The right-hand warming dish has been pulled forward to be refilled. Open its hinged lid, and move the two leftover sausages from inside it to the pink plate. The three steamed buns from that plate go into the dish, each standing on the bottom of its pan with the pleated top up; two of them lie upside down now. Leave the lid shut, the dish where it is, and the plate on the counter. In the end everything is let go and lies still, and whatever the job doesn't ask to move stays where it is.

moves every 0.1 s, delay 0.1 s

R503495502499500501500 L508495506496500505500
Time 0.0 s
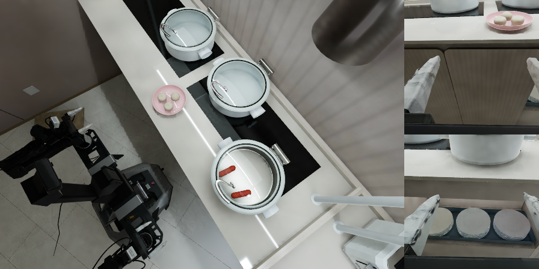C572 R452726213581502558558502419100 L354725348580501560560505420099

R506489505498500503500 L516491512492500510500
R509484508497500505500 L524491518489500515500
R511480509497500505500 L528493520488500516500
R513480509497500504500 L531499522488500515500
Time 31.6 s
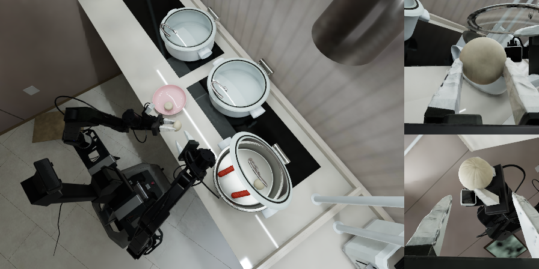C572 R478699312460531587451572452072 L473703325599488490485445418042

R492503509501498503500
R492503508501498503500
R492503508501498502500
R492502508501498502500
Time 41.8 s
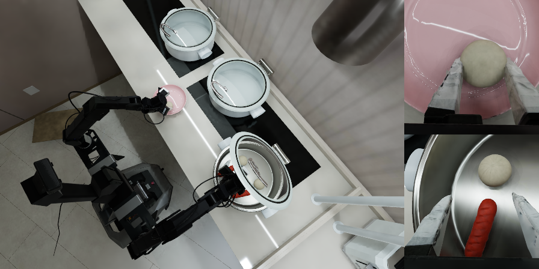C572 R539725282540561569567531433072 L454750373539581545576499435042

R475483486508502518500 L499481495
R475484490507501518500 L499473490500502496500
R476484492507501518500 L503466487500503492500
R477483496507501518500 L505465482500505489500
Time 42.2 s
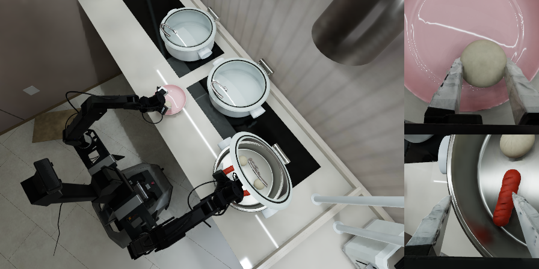C572 R528719279525561575555555437072 L453745372540580544575499434042

R477482498506501518500 L507467480500505488500
R477483501505500518500 L506471478499506487500
R476484503505500519500 L508471477499507486500
R477486506505500519500 L508473476499507485500
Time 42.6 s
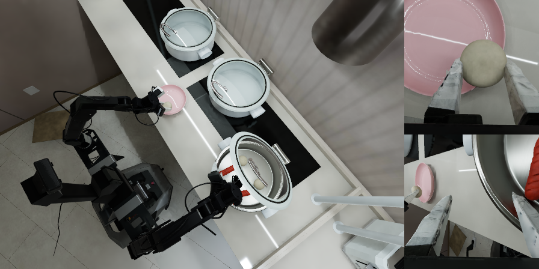C572 R518713279509559580538572442072 L456734364555573540569486429042

R476488507505499519500 L509473476499507484500
R476490510504498519500 L509476475499508484500
R477492512503498520500 L509477474499508484500
R477493514503498520500 L509478474499508484500
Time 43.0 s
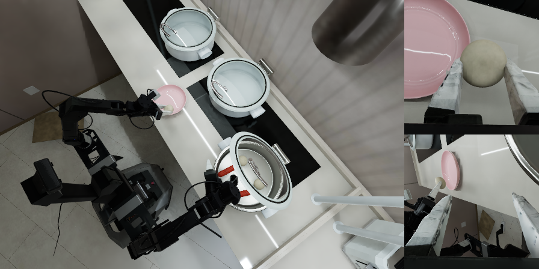C572 R508707281493554584517583448072 L460726355573561532557472423042

R477494515503498519500 L509479474499508484500
R477495516503498519500 L510480475499508483500
R477495518502497519500 L510482475499508483500
R477497519502497520500 L509483475499507484500
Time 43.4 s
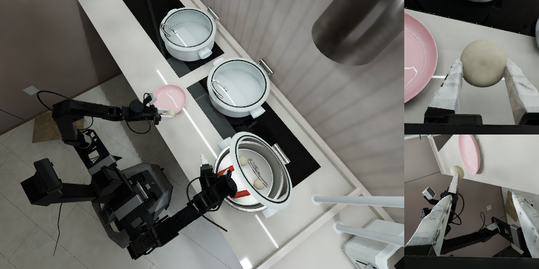C572 R499704287478546586495587452072 L464719346587543522541460418042

R478498521502497520500 L509483475499508484500
R478499521502496519500 L510483474499508484500
R478500522501496519500 L510485475499508484500
R478504525501496520500 L511488474498508484500
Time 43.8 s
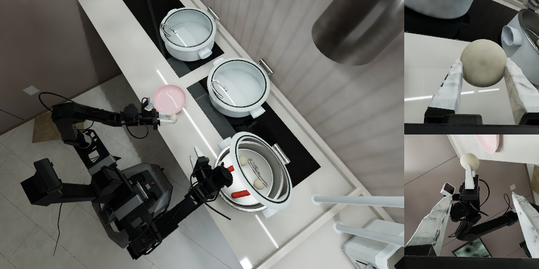C572 R490701296463535586473585454072 L468712337597522512522452415042

R478505526501496519500 L510491476498507486500
R485505515500497511500 L507496484499505492500
R487502512501497508500 L506496487499504492500
R489499514501497509500 L506493487499504491500
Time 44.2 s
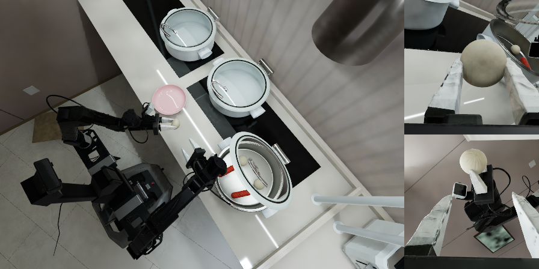C572 R484703304453525585457577453072 L472708329600506504507448415042

R488502514501497509500 L505494485499505492500
R489503512501498508500 L504496488499504494500
R492506509500499506500 L503496491500503495500
R493502507500498503500 L503497492500502495500
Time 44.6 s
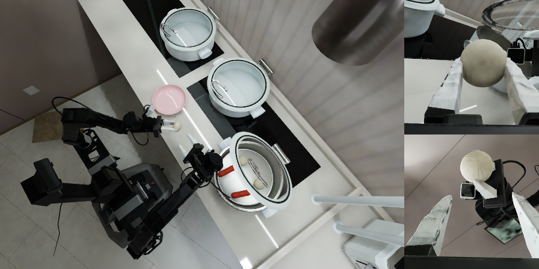C572 R480703309449519584449573453072 L474706325600497499498447415042

R494500506500498502500 L503497492499502496500
R495501506500499503500 L502497493499502496500
R496503506500499503500 L502497494500502496500
R495504506500499503500 L502496493500502496500
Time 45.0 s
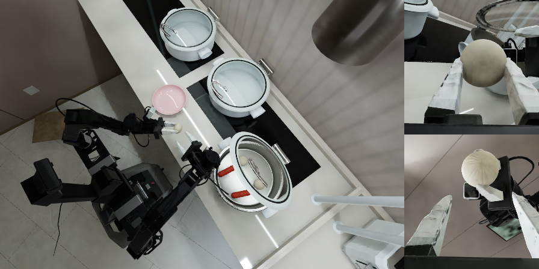C572 R478703312448517584448572453072 L475706323600492497493447416042

R497503505500499503500 L501498494500502498500
R498504502 L501497496
R499503500 L500496498
R500503500 L500496498
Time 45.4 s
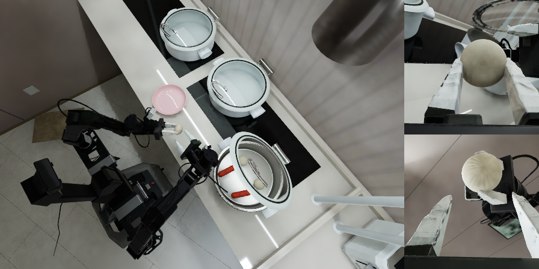C572 R477703313447515583447571454072 L475706322599490496491447416042

R500503500 L500497498
R500502500 L499497498
R500502500 L499497499
hold
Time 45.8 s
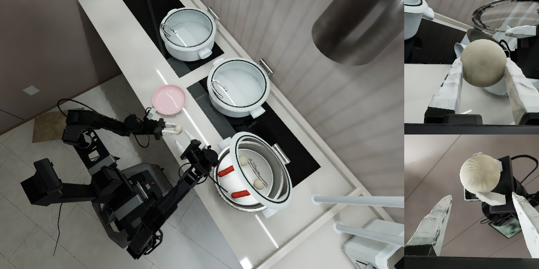C572 R477703313447515583447570453072 L475706322599490495491447416042

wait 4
R496502506
R492503513
R488505519
R488505520
R490504519
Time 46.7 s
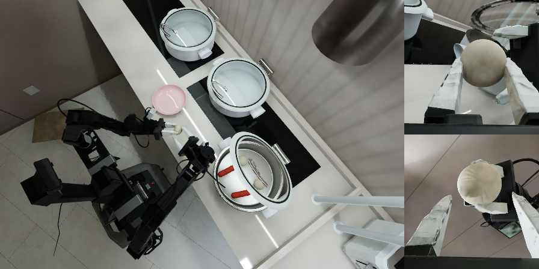C572 R474705318446515583446570453072 L475705322599490495490447416042

R491503517
R495500510501500499463
R498499504501500499463
R501498501500501499476
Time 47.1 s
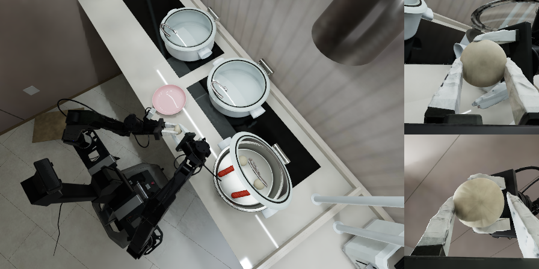C572 R471706323446515583446570452052 L475706321599490495490447416042

R500499500500500500492
R499499500500500500492
R499499500500500500492
hold
L501499500500500499526
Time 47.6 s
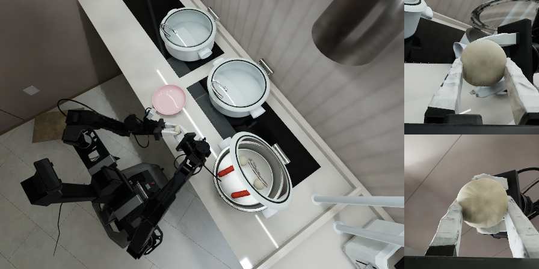C572 R472706324446515583446570453044 L475706321599490495490447416042

L501499500500500499526
L500502500500500500515
L500506500
L500505500
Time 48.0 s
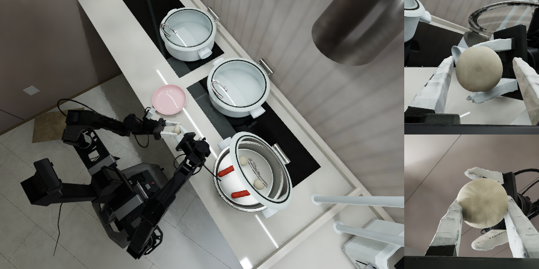C572 R471706324446515583446570453044 L475704321599488495489447416067

L500503500
L500502500
R509499497500500499490 L492502500
R518498495500501497490 L484504501
R524496484500502491490 L479503501
R525495473500504486490 L478499501
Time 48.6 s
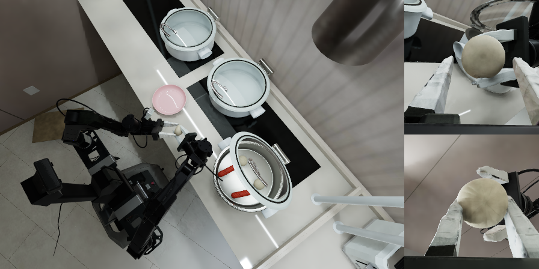C572 R474707322446518583449571452043 L472706321599489495490447416067

R525494469499505484490 L474499501
R523491468499504483490 L472500501
R523491468499504483490 L474500501
R524494468499504483490 L478499501
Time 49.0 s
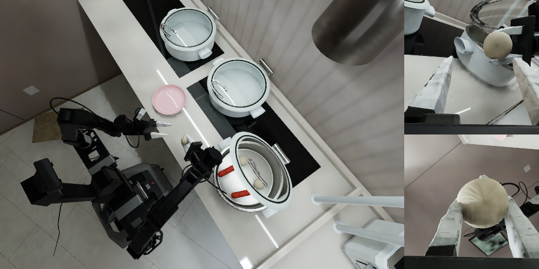C572 R482707311455531584464580452043 L462707321599489495489447416067

R524496468499504482490 L487498501
R525497469498504482490 L494498500
R525498469498503482490 L498498500
R526498470498503481490
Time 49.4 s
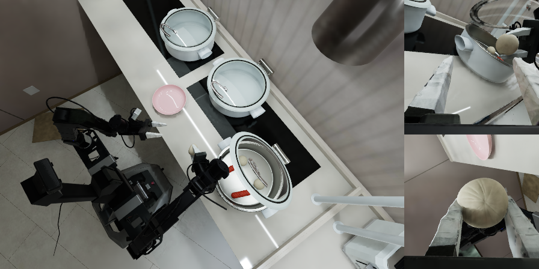C572 R491707299467543584484585450043 L458707322599489495489447416067

R527500471497503481490 L499498500
R527501471497503480490 L499498500
R529503472497503480490
R528504473496503481490
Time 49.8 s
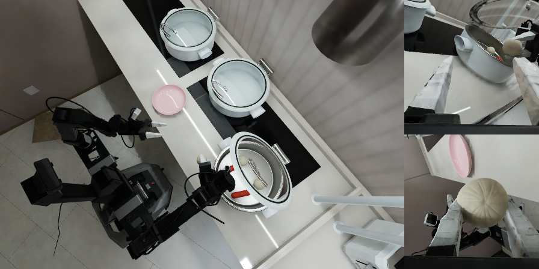C572 R501708288483554583507584446043 L458707322599488495489447416067

R529507476495502481490
R529508477494501481490
R530509479494502481490
R531511480494502480490
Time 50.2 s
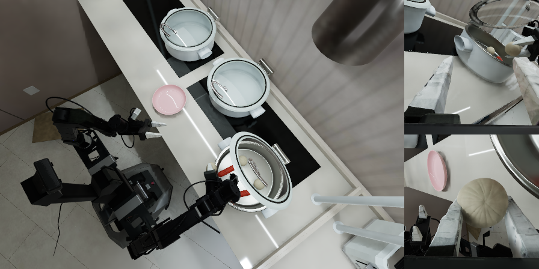C572 R512712279501563578528575440043 L458707321599488494489447416067

R530512483493501481490
R530513485492500482490
R532514488492500482490
R534517490492500482490
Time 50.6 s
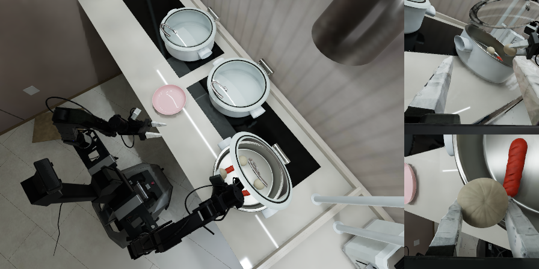C572 R524716273519568571546558433043 L458707321599488494489447416067

R534520493491500483490
R534520495490500483490
R534520498490499484490
R533520501490499485490
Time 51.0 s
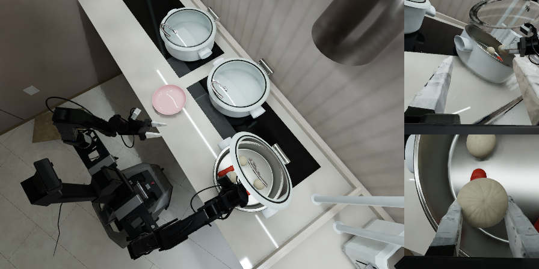C572 R537723270536570562559535427043 L458707322599488495489447416067

R534520505490499486490
R532516507491498487490
R520509507495498491490
R516509507496499494490
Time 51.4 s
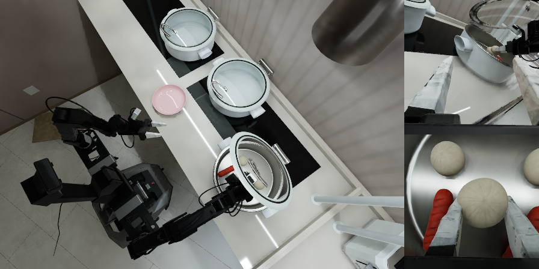C572 R549731271547571552564514424043 L458707322599488495489447416067

R516508507496499493490
R516509508496499494490
R512510507496499496490
R509507506498499496490
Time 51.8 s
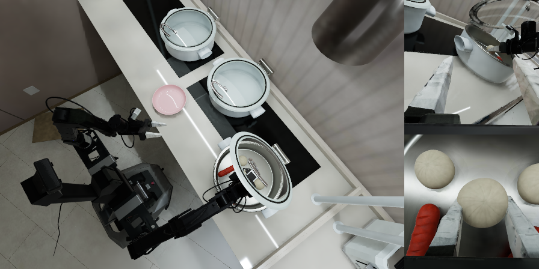C572 R555735273552570549565505424043 L458707322599488495489447416067

R507505504499499497490
R505504503
R505506503
R505507503499500499490
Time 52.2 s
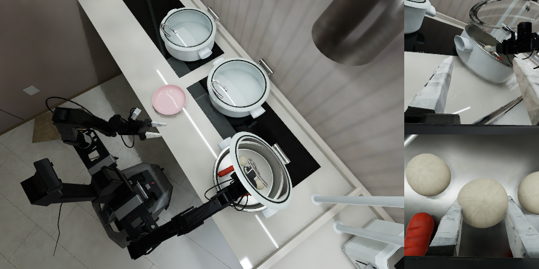C572 R557737274553570548566502425043 L458707322599488495489447416067

R505506503498499498490
R503504503
R502502502
hold
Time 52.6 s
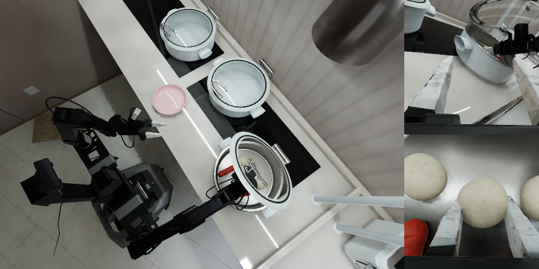C572 R559740275553570548566501425043 L458707322599488495489447416067

R501498501
R501498501
hold
hold
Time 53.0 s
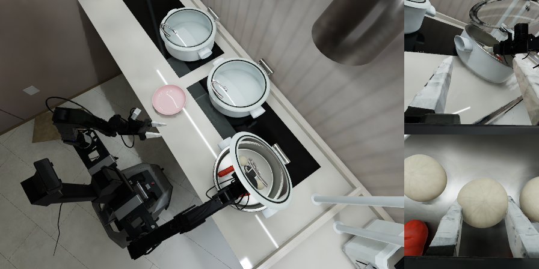C572 R559740275554570548566500425043 L458707322599488495489447416067

hold
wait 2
R500500500500500500523
R500500500500500500523
R500500500500500500515
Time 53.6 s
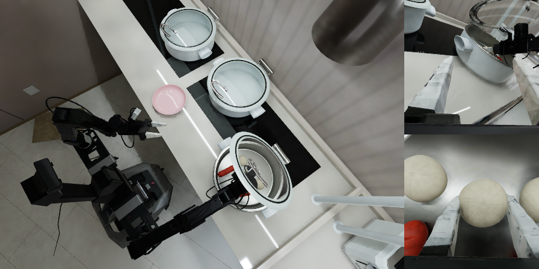C572 R559739275554570548567500425057 L458707322599488495489447416067

hold
hold
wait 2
R495491496501501501500
R490482493502502502500
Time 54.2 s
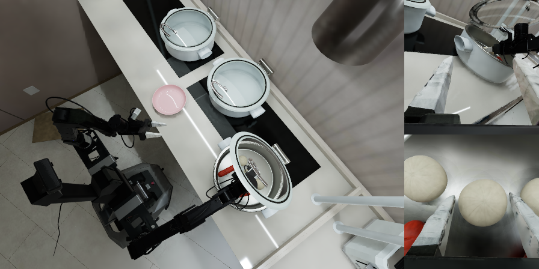C572 R559739275554570548566500425065 L458707322599488495489447416067

R480479490505505507500
R474482489507508511500
R471493492507509515500
R471500496507509516500
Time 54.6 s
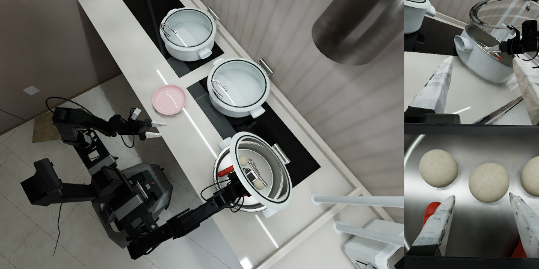C572 R551733272550572548559512420065 L458707322599488495489447416067

R481502499504504510500
R483502503503502508481
R483500504504504510481
R482499505504504510489
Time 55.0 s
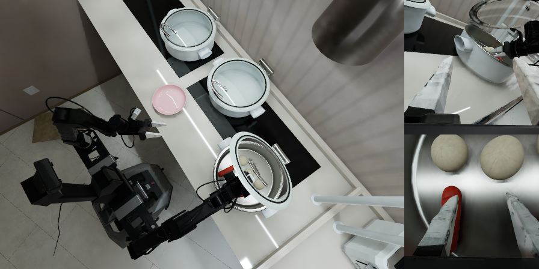C572 R544734272543576549550526417052 L458707322599488495489447416067

R488498504503502506500
R491496504503501504500
R491497504502502505500
R491497505501501505500
